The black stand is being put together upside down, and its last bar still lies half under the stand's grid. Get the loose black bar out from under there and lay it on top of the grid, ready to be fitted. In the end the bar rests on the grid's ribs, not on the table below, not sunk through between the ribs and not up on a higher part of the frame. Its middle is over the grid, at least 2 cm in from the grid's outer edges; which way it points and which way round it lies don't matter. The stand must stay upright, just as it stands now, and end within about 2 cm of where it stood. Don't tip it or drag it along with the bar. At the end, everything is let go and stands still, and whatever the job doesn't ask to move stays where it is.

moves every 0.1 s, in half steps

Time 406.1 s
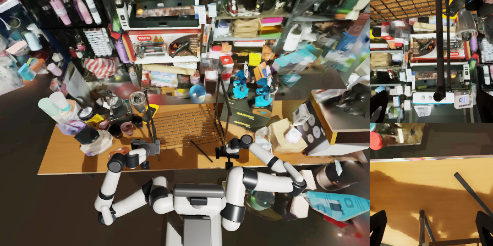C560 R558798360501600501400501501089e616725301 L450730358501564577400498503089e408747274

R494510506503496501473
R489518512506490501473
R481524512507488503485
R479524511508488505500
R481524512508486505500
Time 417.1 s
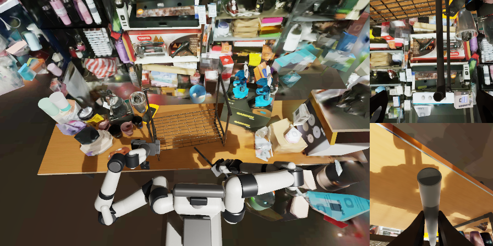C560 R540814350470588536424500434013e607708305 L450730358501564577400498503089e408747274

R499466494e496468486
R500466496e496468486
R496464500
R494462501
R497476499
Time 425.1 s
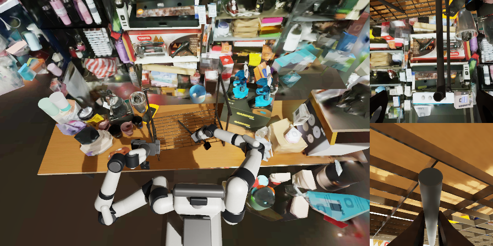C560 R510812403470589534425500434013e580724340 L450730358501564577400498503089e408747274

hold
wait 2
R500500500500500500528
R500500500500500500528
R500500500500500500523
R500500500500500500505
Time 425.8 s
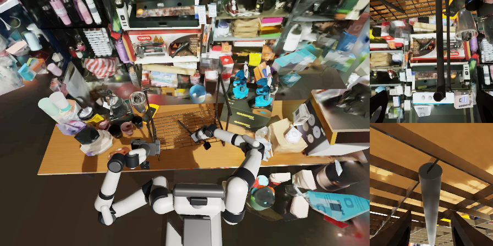C560 R510812404470589535425500434039e579724340 L450730358501564577400498503089e408747274

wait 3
R501488497
R502478496
R502470492
R504464495
R507464493
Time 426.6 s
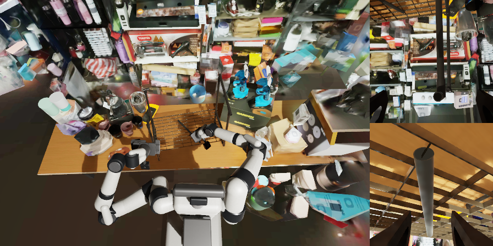C560 R509807402468588535425499434039e581721339 L450730358501564577400498503089e408747274

R506478494
R508482490
R508482479
R509478476
R511478476
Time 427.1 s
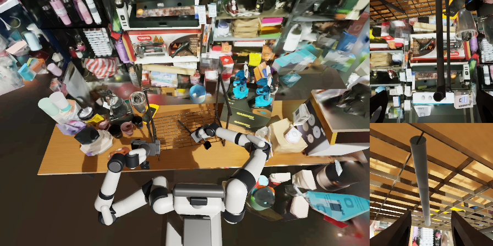C560 R509802400468588535425499434039e583718337 L450730358501564577400498503089e408747274

R514480473
R511480472
R510478475
R511480476
R508488483
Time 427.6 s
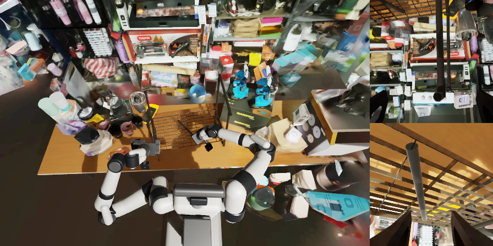C560 R511797395468588535425499434039e587713334 L450730358501564577400498503089e408747274

R506496491
R503500493
R503500493
R503500493
R502498496
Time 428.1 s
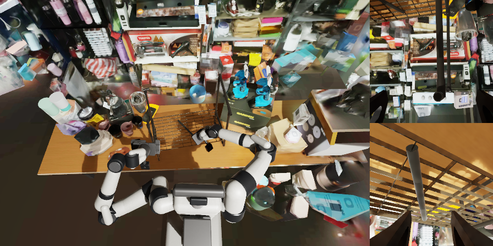C560 R511796394469588535425499434039e588713334 L450730358501564577400498503089e408747274

hold
hold
hold
hold
hold
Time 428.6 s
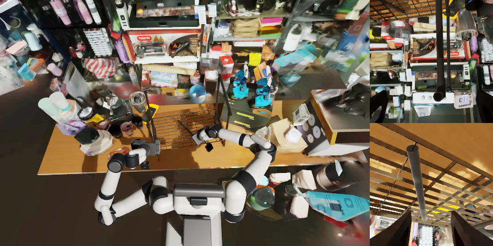C560 R512796394469588535425500434039e588713334 L450730358501564577400498503089e408747274

hold
hold
hold
hold
hold
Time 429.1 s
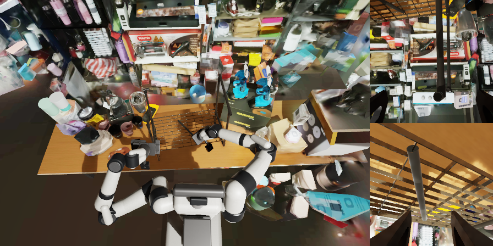C560 R512796394469588535425500434039e588713334 L450730358501564577400498503089e408747274

hold
hold
hold
hold
hold
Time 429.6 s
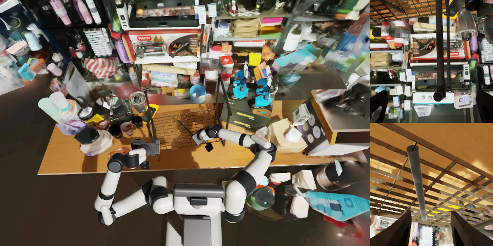C560 R512796394469588535425500434039e588713334 L450730358501564577400498503089e408747274

done
